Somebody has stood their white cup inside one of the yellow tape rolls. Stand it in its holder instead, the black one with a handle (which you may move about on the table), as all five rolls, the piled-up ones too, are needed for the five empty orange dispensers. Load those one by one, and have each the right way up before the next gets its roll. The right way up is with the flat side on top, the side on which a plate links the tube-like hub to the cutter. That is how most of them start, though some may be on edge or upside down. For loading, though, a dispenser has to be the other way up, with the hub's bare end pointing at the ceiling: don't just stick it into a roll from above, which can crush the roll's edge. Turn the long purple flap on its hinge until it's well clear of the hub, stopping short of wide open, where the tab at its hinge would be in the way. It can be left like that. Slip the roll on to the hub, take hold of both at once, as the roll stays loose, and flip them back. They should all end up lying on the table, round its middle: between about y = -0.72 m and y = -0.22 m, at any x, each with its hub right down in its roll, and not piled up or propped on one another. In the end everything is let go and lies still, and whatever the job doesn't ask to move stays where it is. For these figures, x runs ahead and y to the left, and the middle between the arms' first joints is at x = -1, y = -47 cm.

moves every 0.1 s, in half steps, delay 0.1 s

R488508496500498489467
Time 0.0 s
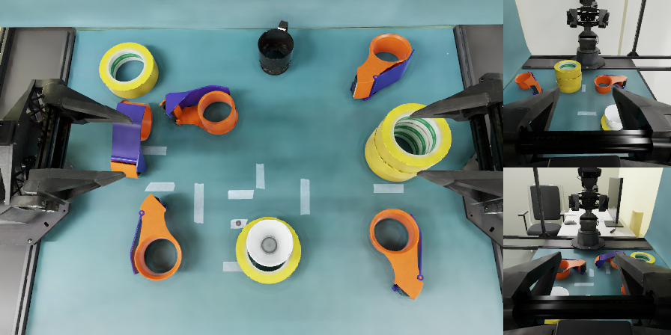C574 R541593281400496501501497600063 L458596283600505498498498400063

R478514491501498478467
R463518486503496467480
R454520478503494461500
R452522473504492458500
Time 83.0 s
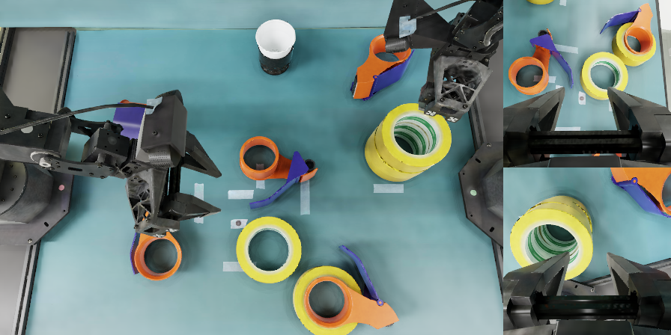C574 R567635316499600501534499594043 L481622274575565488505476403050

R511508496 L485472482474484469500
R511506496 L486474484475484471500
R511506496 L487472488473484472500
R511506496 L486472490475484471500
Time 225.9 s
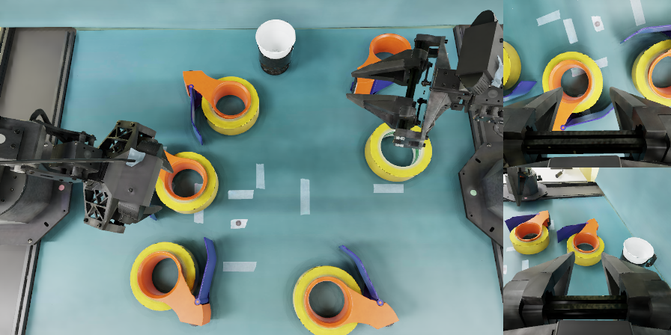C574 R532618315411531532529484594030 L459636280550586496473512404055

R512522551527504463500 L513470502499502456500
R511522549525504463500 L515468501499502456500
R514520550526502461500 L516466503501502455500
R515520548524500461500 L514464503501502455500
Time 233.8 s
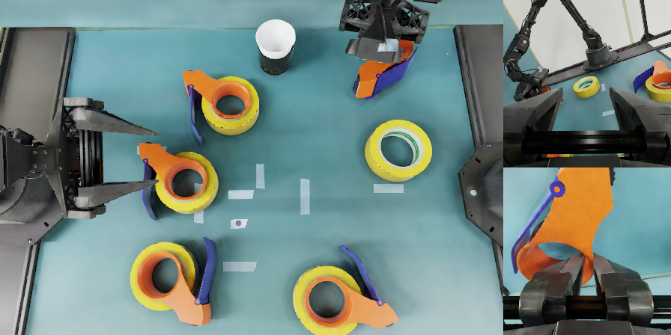C574 R557660358511599504405509531006 L464606283600500497497534406055

R442448464513500525494
R436456457515502529494
R438464457512500528494
R438466452511500530494
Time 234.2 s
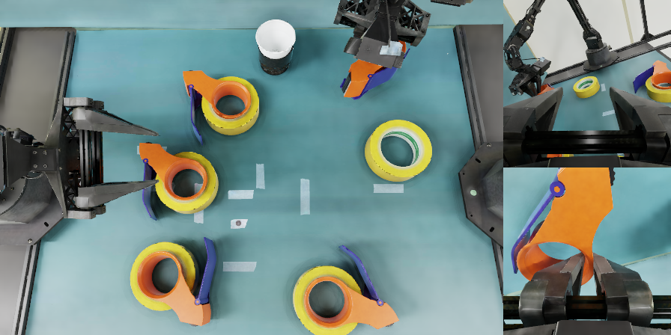C574 R547650352494599513405491531006 L464606283600500497497534406055

R437466448510502533494
R441470455509502531494
R440468452507504531494
R440466447508504533494
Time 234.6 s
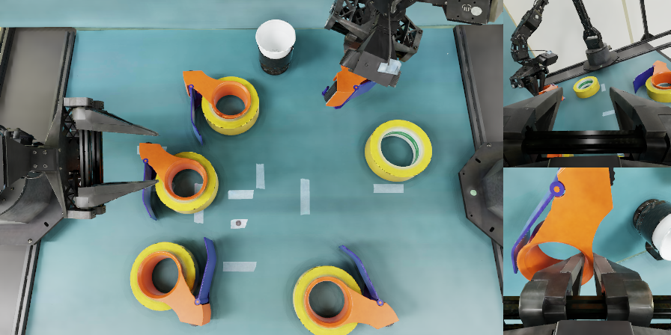C574 R539645345479596517408475531006 L464606283600500497497534406055

R446468451507504531494
R446466450503502533494
R445464448502504535494
R451468452501504532494
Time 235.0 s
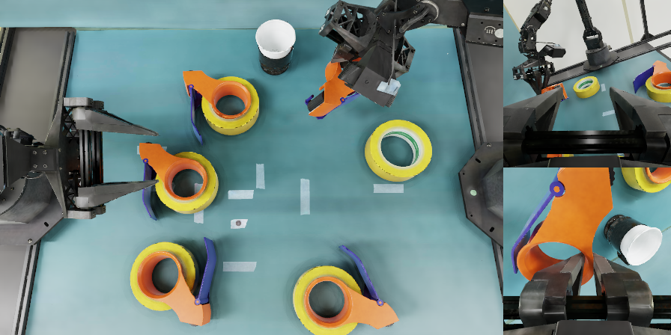C574 R531639337462590521415457531006 L464606283600500497497534406055

R449466448500504534494
R450462444498506537494
R454466451499506532494
R456464448497504533494
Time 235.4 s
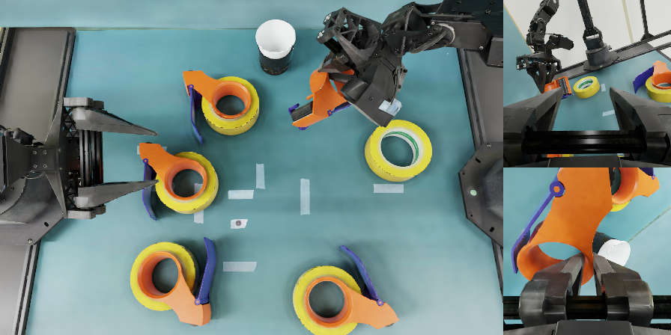C574 R523633329446581523426441533006 L464606283600500497497534406055

R454460444494506536494
R460464455494506532494
R460462449493504532494
R459458445490506536494
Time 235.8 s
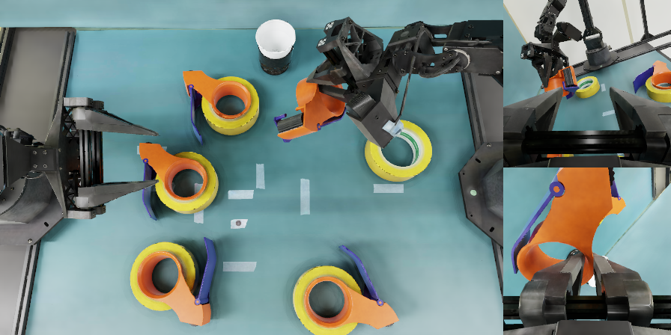C574 R517627320433570523438430535006 L464606283600500497497534406055

R466464453490504531494
R465462451489504534494
R466456448486506537494
R472464457489504529494
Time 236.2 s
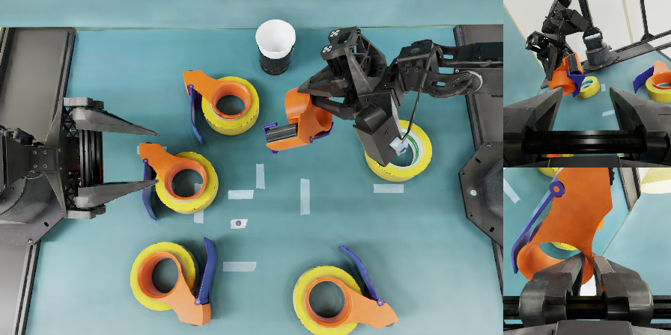C574 R512619311419555521456420542006 L464606283600500497497534406055

R472462453487504530494
R471456449483506536494
R470448441479506542494
R469444437475506543494
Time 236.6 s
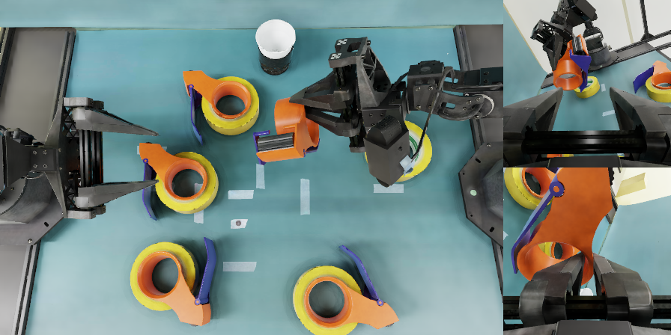C574 R509613304412543520471418549006 L464606283600500497497534406055

R473448442478504540494 L530500500
R475452449479504537494 L552500498
R479464461482504528494 L552500498
R474470469485504523494 L542498500
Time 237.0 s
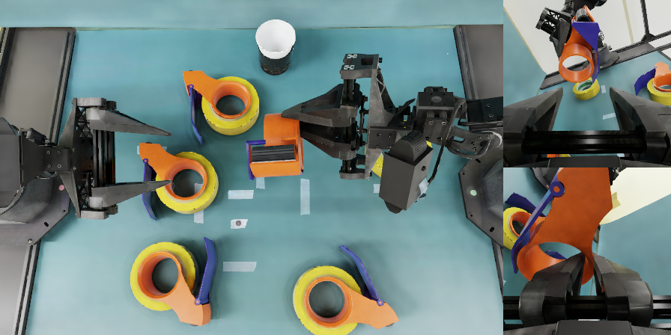C574 R505604295405525518490420559006 L469607283600501497497534406055

R471478472485502518494 L535498498
R468480477485502518494 L531498497
R469480479488502515494 L525498497
R473482484491502512494 L515498499
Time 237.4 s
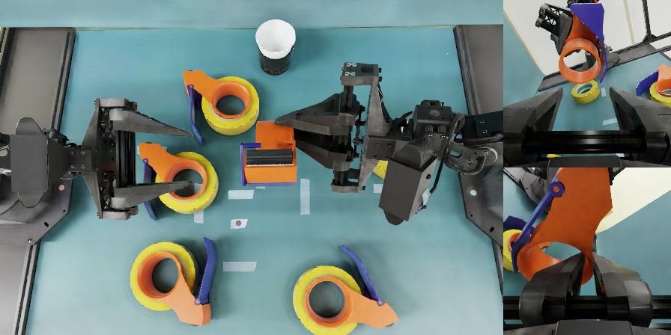C574 R502601291403517518499424565006 L475607282600501497497533406055

R476486487495500508494 L513496500
R476488492496500508494 L515494501
R476488494496500506494 L517496500
R476490494 L516496498
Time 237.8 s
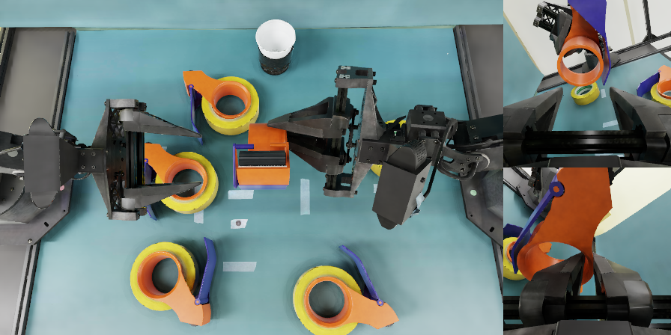C574 R500601290403515518501425566006 L478607282600501497497533406055

R476490494 L515496501
R481492494 L511496500
R483494493 L504494501
R485492495 L500494500
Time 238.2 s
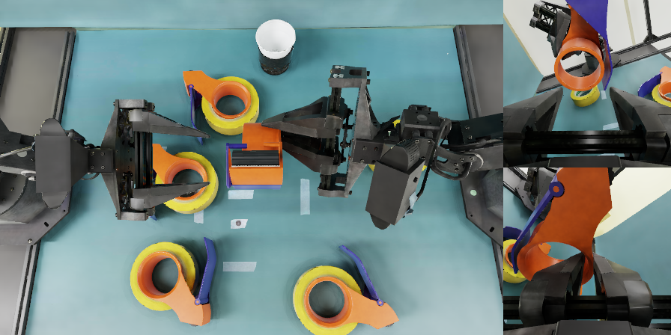C574 R499600290403515518501425566006 L481608282600501497497533406055

R487492494 L500496500
R487492494 L500496500
R487492494 L500496500
R487492494 L500494500
R487492494 L498494501
R487492494 L498494501
R492492495 L498494501
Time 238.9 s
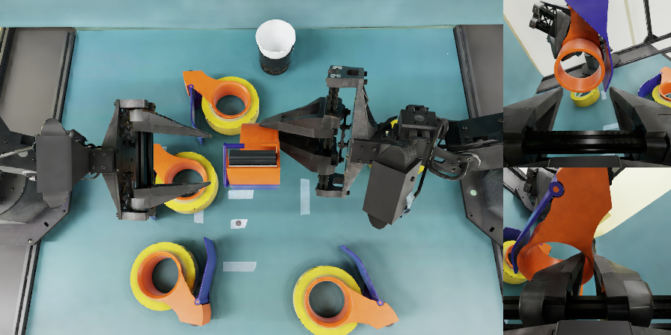C574 R498600290403515518502426567006 L481608282600501497497533406055

R496496495 L500494500
R497498499 L498496501
L498494501
R497498497 L498496501
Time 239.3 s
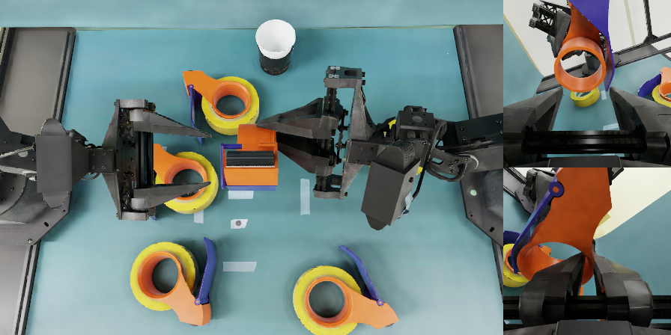C574 R497600289403514518502426567006 L481608282600501497497533406055

L498496501
L498496501
L498496501
L498496501
L498496501
L498496501
L498494501
L513488506503498497500
L529482511507498495500
L540486511507498495500
L541490508
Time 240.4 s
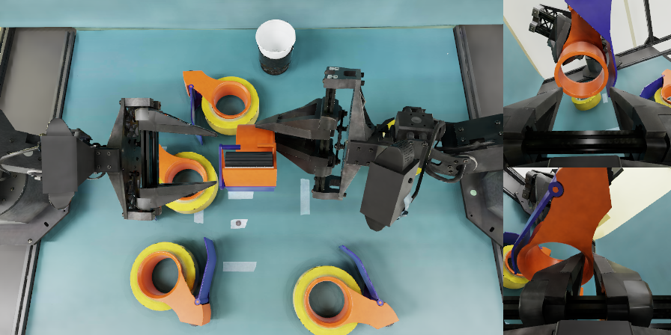C574 R497599289403514518502426567006 L484606282600500497497535406055

L532496507
L524494506
L514496503
L506498500
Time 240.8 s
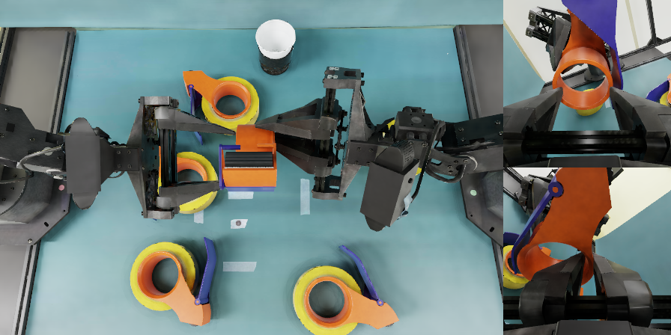C574 R497599289403513518502426567006 L489606282600500497497536407055

L502502487502498499508
L499504475502498499508
L500508464
L502510463
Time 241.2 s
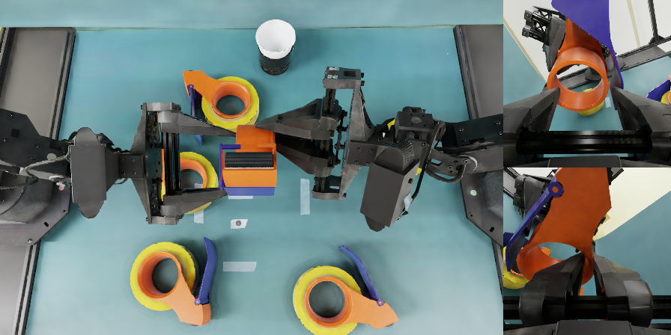C574 R497599289403513518502426567006 L490607280600500498499537407062

L509510473
L517504483
L517498494
L516494496
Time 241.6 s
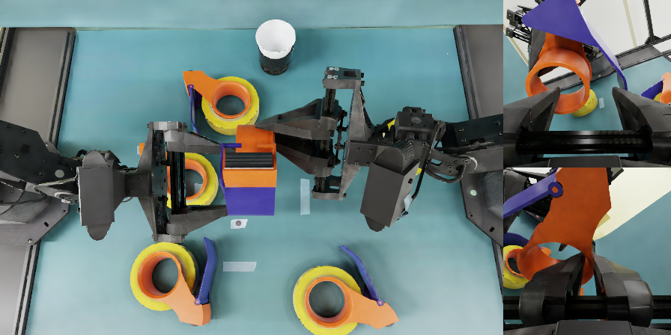C574 R497599289403513518502426567006 L492609276600500498498536407062

L515496499
L515494499
L510494498
L511494500
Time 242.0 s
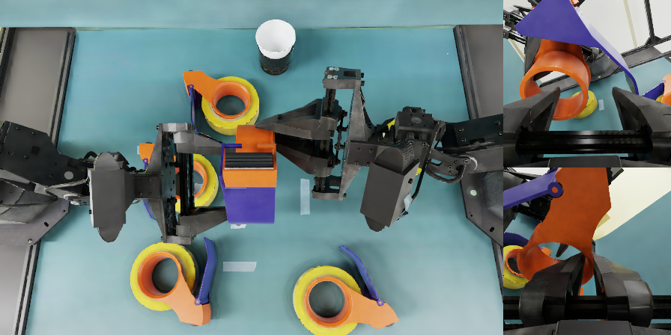C574 R497599289403513518502426567006 L495609275600500498499536407062

L513494502
L510494503
L503494503
L501496504
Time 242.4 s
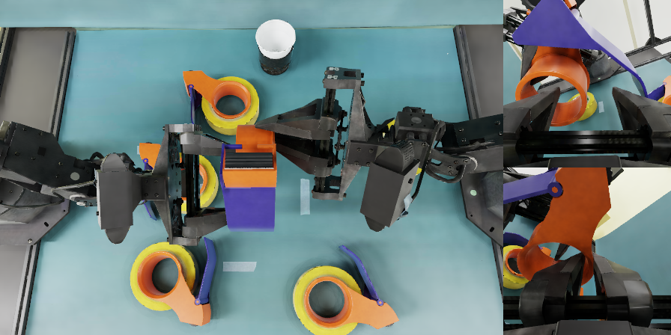C574 R497599289403513518502426567006 L496609275600500498498537407062

L501494502
L499494503
L499494504
L499496504
L499494504
L499494503
L499494503
L499494503
L499494504
L499494504
L499494504499500498460
L499494503499500498460
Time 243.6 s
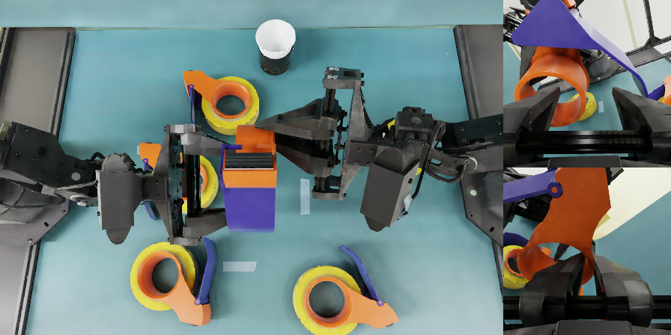C574 R497599289403513518502426567006 L497609275600500498498537407048

L499494504499500498460
L499494504499500498472
L500494506499498498485
R502498506 L499496503500498500495
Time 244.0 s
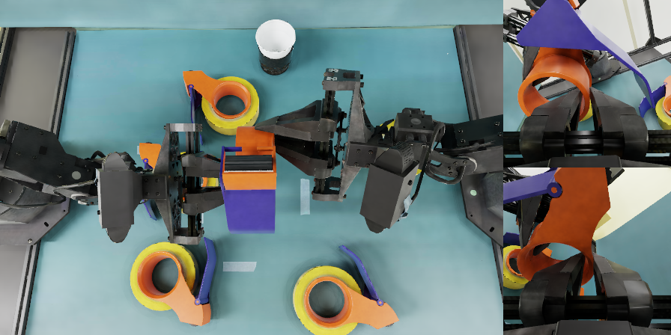C574 R497600289403514518502426567006 L497609275600500498498537407006

L499496503500500500495
R501498504 L499496503497500499495
R501498504500500500521 L499496503
R501498504500500500521 L499496503
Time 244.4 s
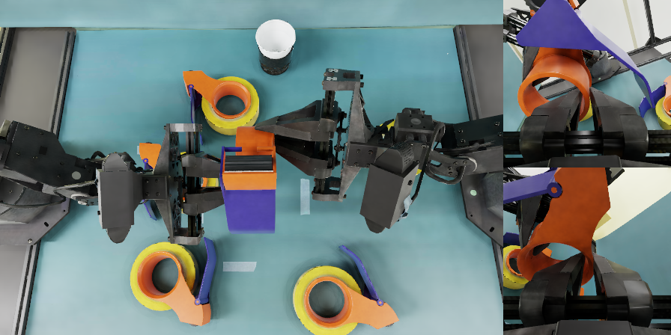C574 R497600289403514518502426567008 L497609275600500498498537407006

R501498504500500500515 L499494503
R501498504 L499496503
R501498504 L497492503
L497492503
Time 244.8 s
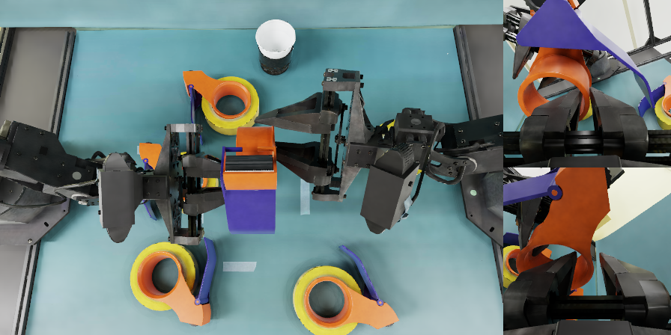C574 R497599289402513517502426567026 L497609275600500498498536407006

L497492503
R517498500 L486496503500500500495
R533496497 L473498501499500504495
R559494493 L475514496500502517495
R576494485 L481528490498506529495
R565498481 L487532488499508526495
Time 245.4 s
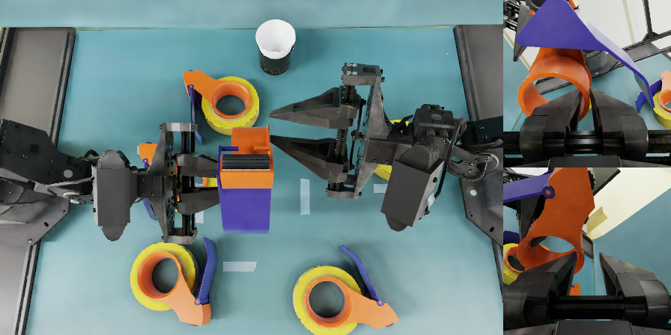C574 R505596289402512519504426567026 L494613275599510497493535407006

R562500467490492497518 L496526489499508526495
R565502457481486494518 L503526490498506530495
R557504458483484493510 L505518492499504526495
R538504452478480491500 L509518495498504529495
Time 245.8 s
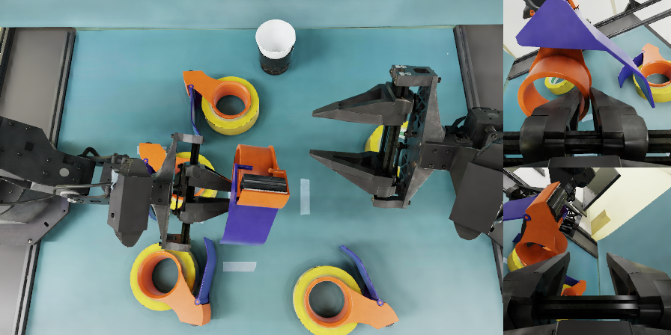C574 R515593283402513512500432573043 L494620272595529492482533407006

R525506444472476487500 L511526494498504535495
R521506441465474481500 L511532496500504540495
R520502444465476479500 L512536498501504544495
R526502454465482474500 L512536504503502544495
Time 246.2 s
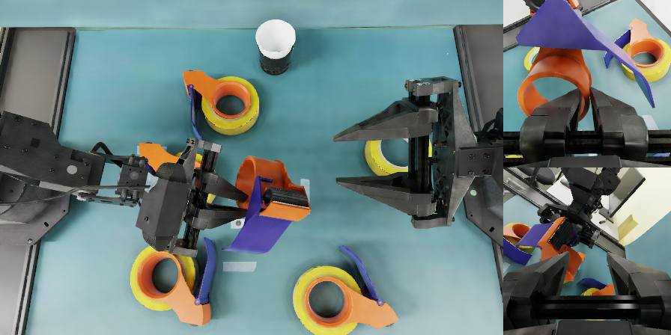C574 R519592275402520497486445582043 L495626269587548489473527408006

R531506468466488470500 L513534506501502544495
R536512483473496465500 L511532507501502544495
R542514491478500463500 L513530508501500544495
R544518505482506462500 L514526510503500544495
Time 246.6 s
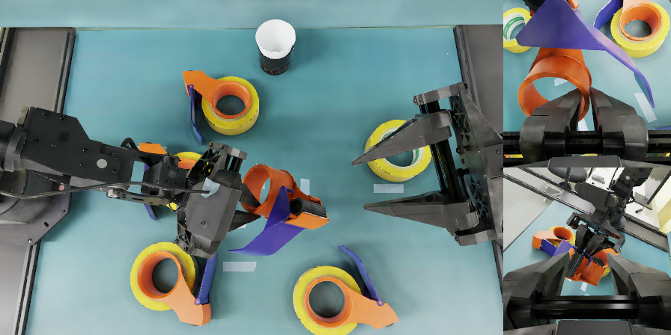C574 R525592269407534484473470591043 L497634269569571488464520409006

R547520513481512460500 L513526512505498543495
R549518523484518461500 L512526517505496543495
R551518528486522462500 L513524519507496542495
R552516537488528466500 L514524521507496542495
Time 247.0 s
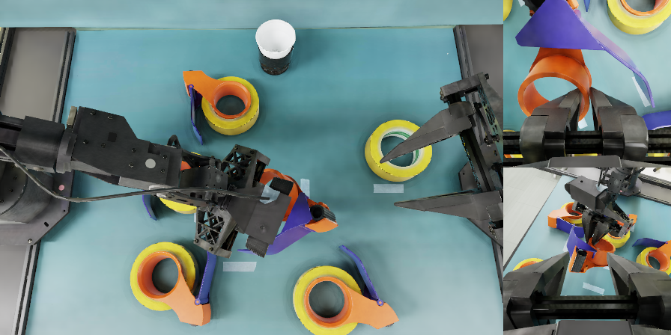C574 R535594272417554486478490597043 L499643270543590491459510409006

R551514541490532467500 L514524522507494542495
R549500542491532469500 L513528525507494542495
R547488542492532473500 L513530525507494542495
R530484530498522482500 L511534524507494536495
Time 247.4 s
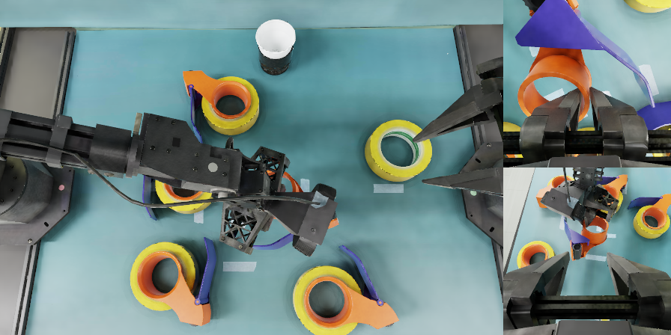C574 R544593279426567497497500600043 L501651273516599496459503409006

R514486514500510489500 L507534521506494528495
R501490504 L506528517505494519495
R497496499 L507514514502496512495
R497504497 L507506512
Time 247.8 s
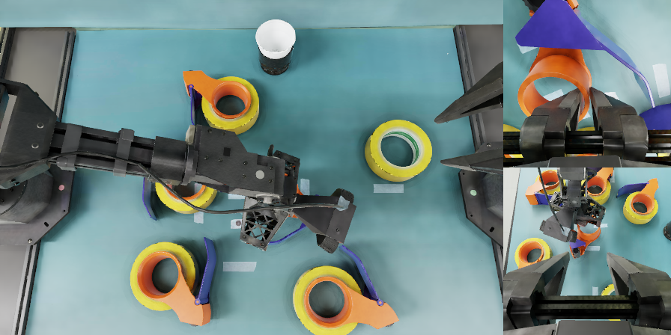C574 R546590281427569501502501600043 L501660274500600499461499408006

R495508498 L504504511
R495512498 L503502509
R495510498 L505500507
R495510498 L501502508500498500495
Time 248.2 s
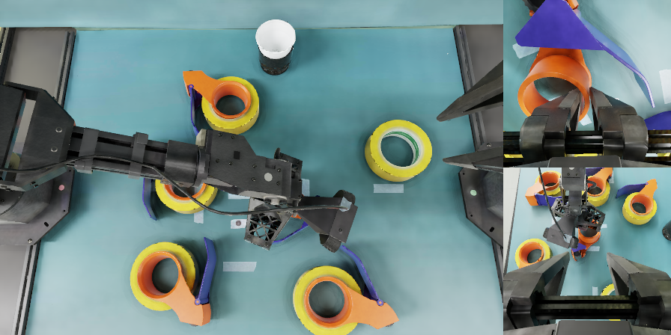C574 R546589281427569501502501600043 L502664275500600499461499408006

R495510498 L497496510
R495510498 L499496509
R495510498 L499498509
R497510497 L499500509
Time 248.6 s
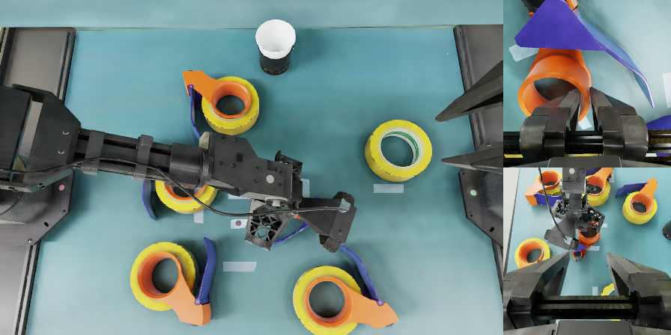C574 R546590281428570501502501600043 L502665275499600499461499408006

R499506498 L499498509499498498519
L499498509499498498519
L497494510499498498514
L495490508
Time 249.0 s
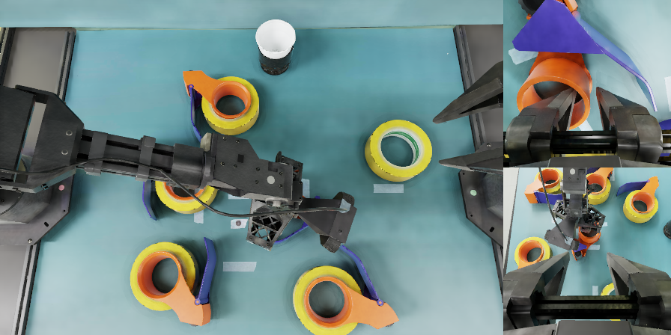C574 R546591281429570501502501600043 L503667275499600499461499408024

L495488508
L495488508
L495488508
L495488508
L495486508
L495486508
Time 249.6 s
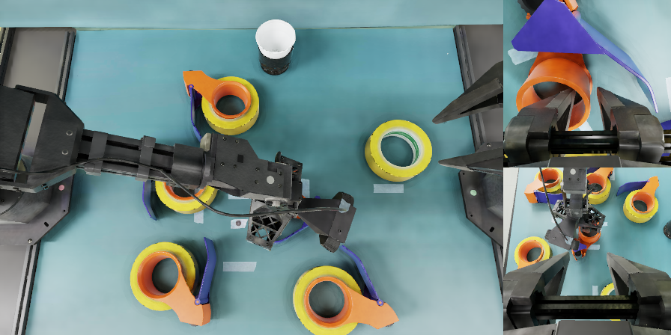C574 R546591281429570501502501600043 L502667275499600499461499408024

L498484507
L499484504
L499484504
L499484504
L499484504
L499484503
L501486504
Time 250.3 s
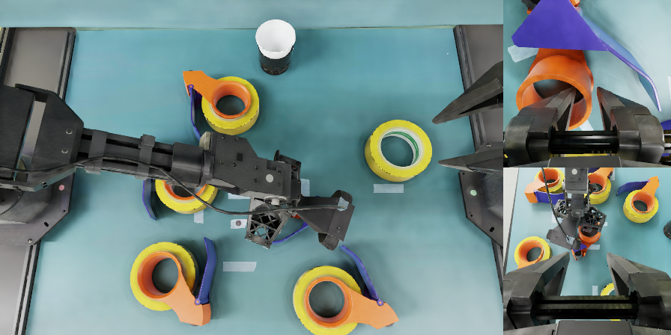C574 R546591281429570501502501600043 L502667276499600499462499408024

L501490502
L500492500
L500492500
L500492500
L502492499
L500494500
L500494500
L500494500
L500494500
L503494501
L501496502
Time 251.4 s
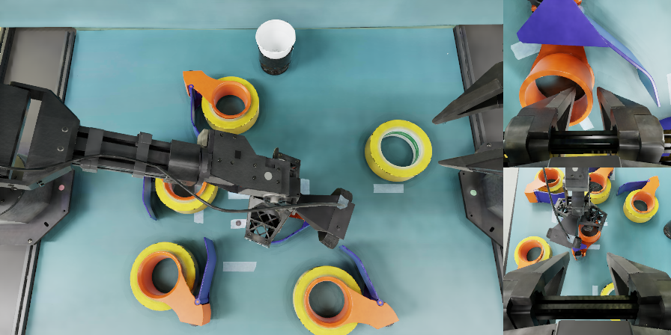C574 R546591281429570501502500600043 L502666276499600499462499407024

hold
L502496499
L502496499
L502496499
L502494499
L502496499
R505514509498504494500 L502474499
R512530517496508489500 L500454500
R522550532493518481500 L501428502501490491526
R528562543492524477500 L502416506501480485526
R526554537493520479500 L501426508501480485514
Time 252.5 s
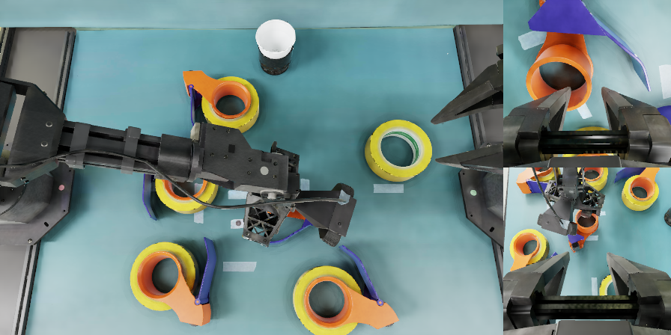C574 R549598284436577503508502600043 L502656276503600499467500406048

R526556537491522480500 L491448510499478485500
R529562538491524476500 L488460513500474481500
R525554534493520479500 L489470510498476484500
R527556535490520478500 L491470512498476482500
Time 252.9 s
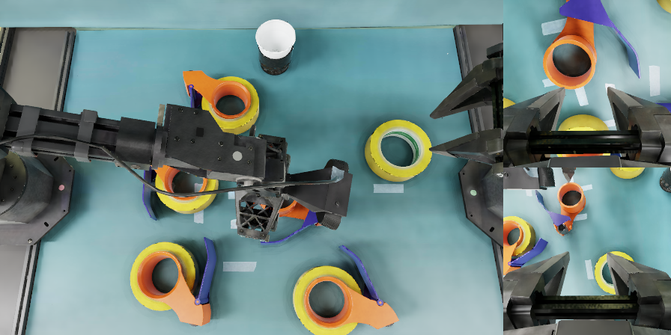C574 R553607290445584507519505598043 L500648277512599500480502402050

R531560538489524476500 L488472513497474480500
R527554535491520480500 L490476512498478482500
R529554534493520479500 L489478510496476482500
R530560536491522476500 L487480511495474481500
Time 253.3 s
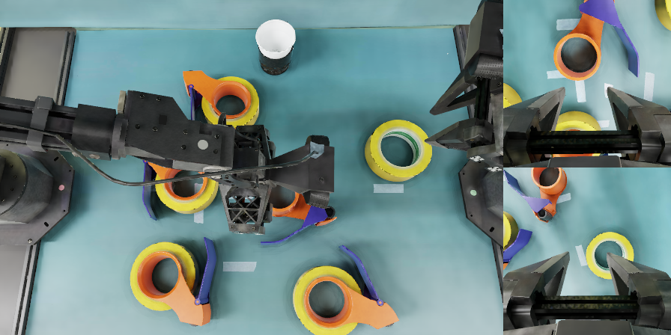C574 R558617296457590508531507595043 L498642279523597500495501400050

R527552533493520479500 L491482510496478482500
R529554534493522479500 L489480510494478483500
R533560537490524478500 L487480511493474481500
R529554532491522480500 L491484510494478483500
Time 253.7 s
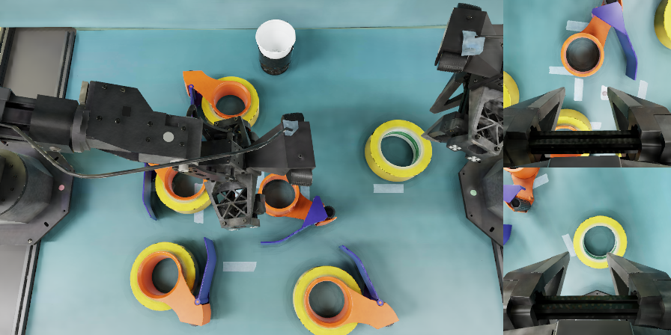C574 R562627301471595507542506591043 L496637281533594501510497401050

R529554534493522479500 L491486510492478484500
R530556536492522477500 L487486511491476482500
R527550533493520479500 L488488509492480484500
R529554532493522481500 L490486508491480482500
